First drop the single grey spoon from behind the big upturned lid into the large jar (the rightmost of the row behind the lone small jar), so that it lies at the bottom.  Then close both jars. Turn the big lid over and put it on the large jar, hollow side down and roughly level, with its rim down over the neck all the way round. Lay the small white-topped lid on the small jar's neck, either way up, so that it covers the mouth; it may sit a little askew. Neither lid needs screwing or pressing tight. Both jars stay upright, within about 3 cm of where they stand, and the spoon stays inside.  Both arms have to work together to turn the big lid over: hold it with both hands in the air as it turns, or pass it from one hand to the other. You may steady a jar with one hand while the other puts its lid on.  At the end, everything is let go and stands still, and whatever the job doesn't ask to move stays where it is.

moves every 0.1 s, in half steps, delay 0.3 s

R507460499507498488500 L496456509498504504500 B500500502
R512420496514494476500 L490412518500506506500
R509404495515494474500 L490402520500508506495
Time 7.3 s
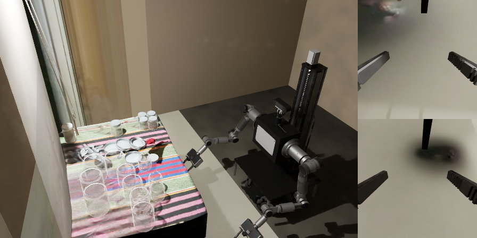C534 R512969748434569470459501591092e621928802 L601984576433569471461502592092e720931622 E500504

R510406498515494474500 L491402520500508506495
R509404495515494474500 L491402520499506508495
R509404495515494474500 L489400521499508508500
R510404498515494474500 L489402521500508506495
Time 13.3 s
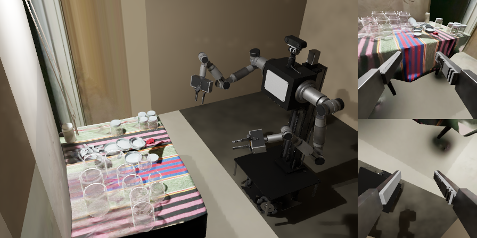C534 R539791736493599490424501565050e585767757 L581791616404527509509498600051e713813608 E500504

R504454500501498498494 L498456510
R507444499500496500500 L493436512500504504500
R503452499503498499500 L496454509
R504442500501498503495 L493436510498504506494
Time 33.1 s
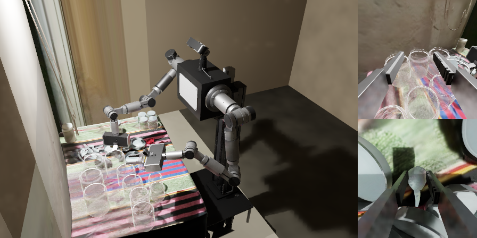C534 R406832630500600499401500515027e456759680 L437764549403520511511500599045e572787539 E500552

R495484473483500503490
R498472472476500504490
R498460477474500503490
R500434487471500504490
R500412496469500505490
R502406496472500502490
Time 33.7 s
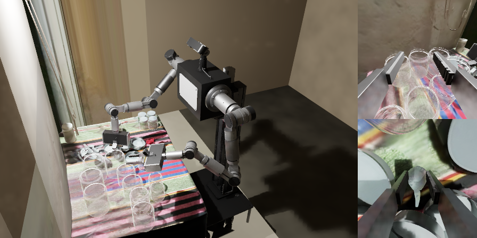C534 R405826625497599483401500515027e459763682 L437764549403520511511500599045e572787539 E500552

R503406495477500502490
R503406490486500502490
R503408488490500502490
R503406484
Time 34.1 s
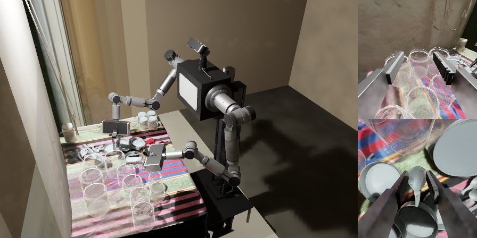C534 R405803624495593462401500515027e461765682 L437764549403520511511500599045e572787539 E500552

R504406482
R503444488
R500486496
R500500500
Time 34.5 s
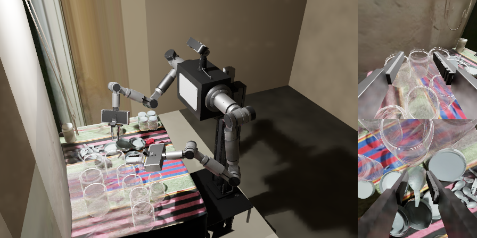C534 R406786621494591459401500515027e459760680 L437764549403520511511500599045e572787539 E500552

hold
hold
R497500488e499492493
R490504455501504498490e500476482
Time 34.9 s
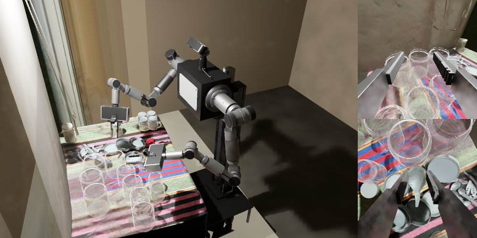C534 R406784620494591459401500515027e457756677 L437764549403520511511500599045e572787539 E500552

R490508420e500460467
R496510398e506450461
R508514395e508448461
R518512409499496502490e509456469
R517506442e505470480
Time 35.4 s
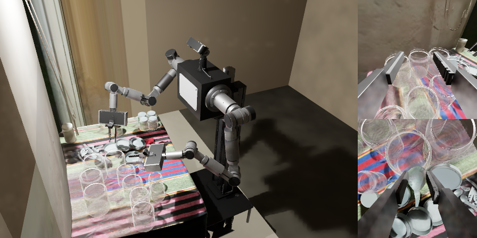C534 R405787602494591459401501517027e458750672 L437764549403520511511500599045e572787539 E500552

R507500477e502486492
hold
hold
hold
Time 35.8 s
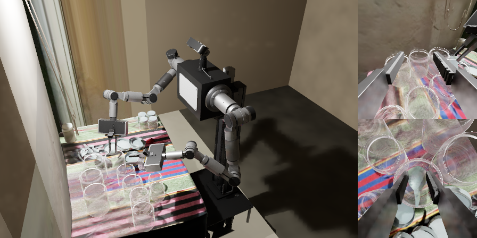C534 R408788591494591459401501515027e459745668 L437764549403520511511500599045e572787539 E500552

hold
R500528500e503510504
R500580500e512532512
R501590503e513534515
R503544504e505516507
R500508500
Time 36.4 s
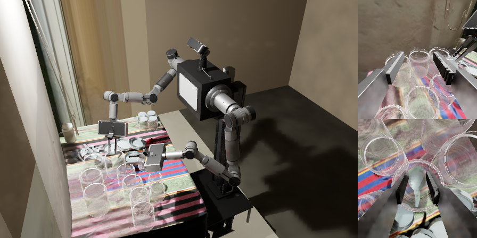C534 R408798591494591459401501515027e460747668 L437764549403520511511500599045e572787539 E500552

hold
hold
hold
hold
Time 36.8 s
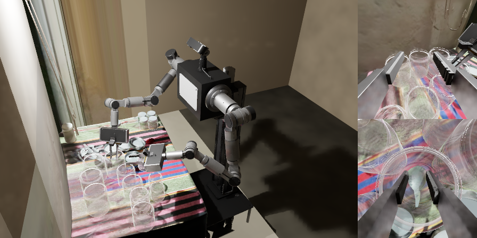C534 R408802592494591459401501515027e461750670 L437764549403520511511500599045e572787539 E500552

R500498500500500500514
R500498500500500500508
hold
hold
hold
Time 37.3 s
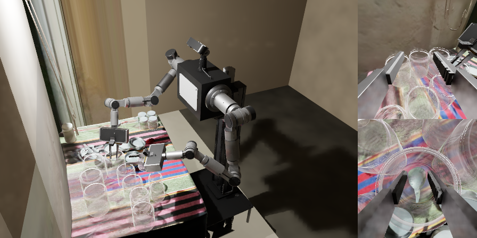C534 R408802592494591459401501515036e461750670 L437764549403520511511500599045e572787539 E500552

hold
hold
R502462501
R503424504
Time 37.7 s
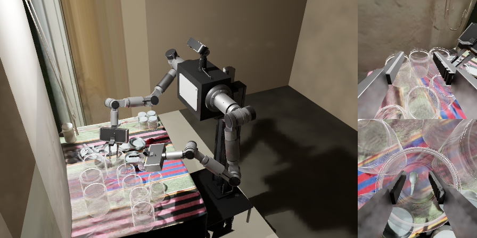C534 R408802592494591459401501515035e461749669 L437764549403520511511500599045e572787539 E500552

R506422525
R511432545
R516442559500500500492
R516446568500500500492
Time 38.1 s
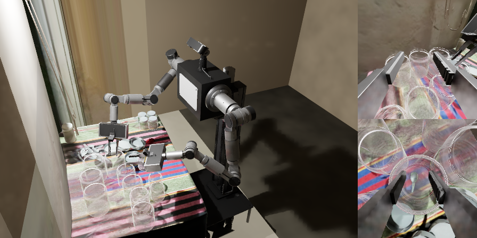C534 R409788595494591459401500515035e461748669 L437764549403520511511500599045e572787539 E500552

R517448570500500500493
R516450572500500500495
R509472540
R503494508
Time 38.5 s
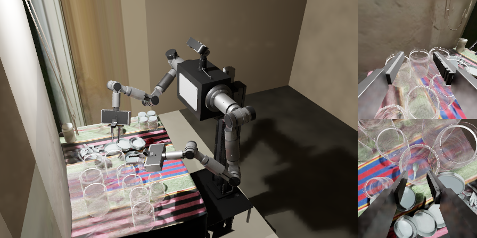C534 R412776610494591459401500515027e461749669 L437764549403520511511500599045e572787539 E500552

hold
Re491500505
R498562514512508494500e509520509
R503698559537524487500e540566528
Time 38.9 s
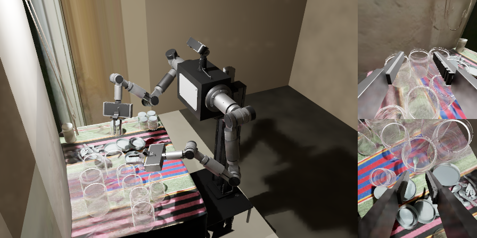C534 R413774614494591459401500516025e462752671 L437764549403520511511500599045e572787539 E500552

R531788602555530487500e562598550
R547734596545520490500e558580546
R527596546518508495500e525532521
R505516509
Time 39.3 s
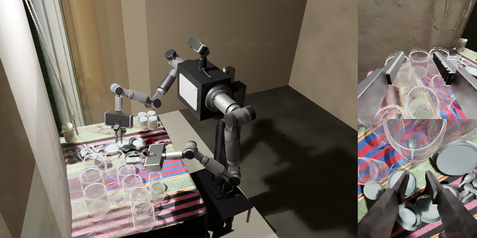C534 R415810625496598483405501530025e466759674 L437764549403520511511500599045e572787539 E500552

hold
hold
hold
hold
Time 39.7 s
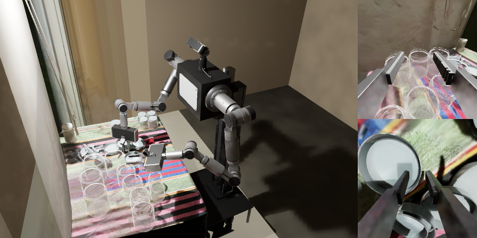C534 R418823631497600491406501533025e472767679 L437764549403520511511500599045e572787539 E500552

hold
R496516498e498500504
R490546497e497506507
R489552499e497506510
R497526501e497502505
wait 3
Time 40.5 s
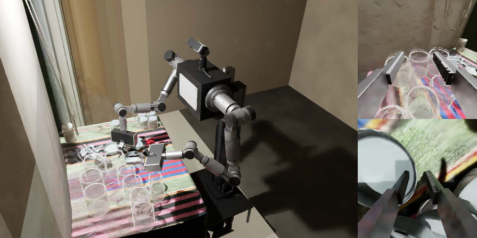C534 R417831631498600491406501533025e472768680 L437764549403520511511500599045e572787539 E500552

hold
R500498500500500500475
R500498500500500500475
R500500500500500500485
hold
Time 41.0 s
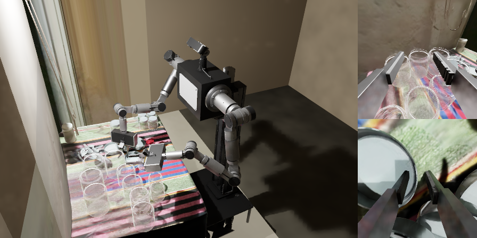C534 R417831631497600491406501533015e472768680 L437764549403520511511500599045e572787539 E500552

hold
hold
R493460505495500502499
R489420510487500505499
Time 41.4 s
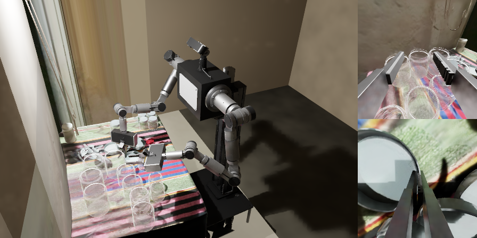C534 R417831631497600491406501533002e472768680 L437764549403520511511500599045e572787539 E500552

R491416505476500508499
R498424499468500511499
R501426498468500511499
R500424500468500511499
R499426497466500510499
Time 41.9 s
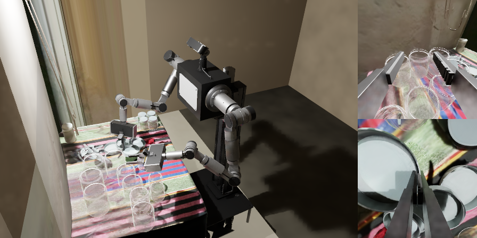C534 R414811632490595471406500533002e475770682 L437764549403520511511500599045e572787539 E500552

R498426495465500512499
R492428489465500512499
R487430485466500510499
R481432480468500511499
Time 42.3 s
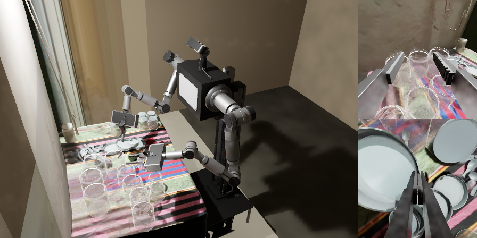C534 R414796631483585451406500533002e479773683 L437764549403520511511500599045e572787539 E500552

R477436478467500513499
R473438473465500512499
R468440469466500510499
R467440466466500510499
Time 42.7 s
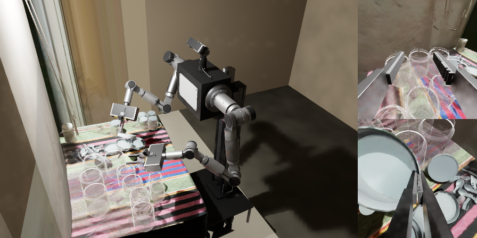C534 R410782627476568431405500533002e481773683 L437764549403520511511500599045e572787539 E500552

R467438466465500512499
R465438467465500512499
R465440467466500510499
R482468482482500505499
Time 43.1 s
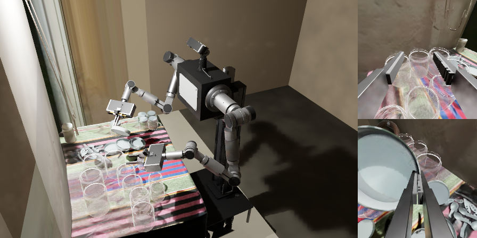C534 R402767619470542414405500533002e483772682 L437764549403520511511500599045e572787539 E500552

R497492496
hold
hold
L494508526504502500500e498504517
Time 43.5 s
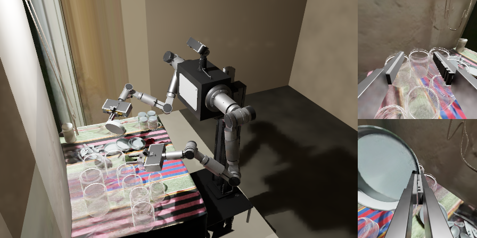C534 R398761616469531410406501533002e483771681 L437764549403520511511500599045e572788540 E500552

L480526592521508503500e494516564
L468528667538516505500e487524618
L467506715547520509500e479518652
L470468721547518514500e479502657
L478444683539514512500e480490633
